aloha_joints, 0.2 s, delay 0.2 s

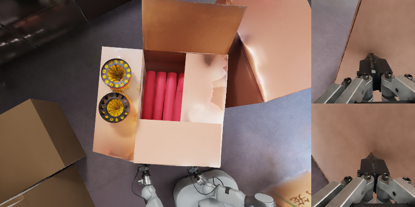R joints -52 86 -54 47 23 13 45, 367 115 373, 83 29 -47, 46 -84 30, 0. L joints 62 -65 -21 -38 -52 -16 28, 473 431 384, 88 -6 -46, 13 -91 38, 0. Camera 723 268 1794, 8 -2 -100, -24 -97 0
[1.076, -1.131, -0.367, -0.669, -0.913, -0.272, 0.485, 0.00, -0.905, 1.499, -0.948, 0.827, 0.396, 0.235, 0.785, 0.00]

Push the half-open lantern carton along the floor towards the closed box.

[1.076, -1.121, -0.370, -0.718, -0.912, -0.252, 0.462, 0.00, -0.882, 1.483, -0.940, 0.871, 0.409, 0.195, 0.772, 0.00]
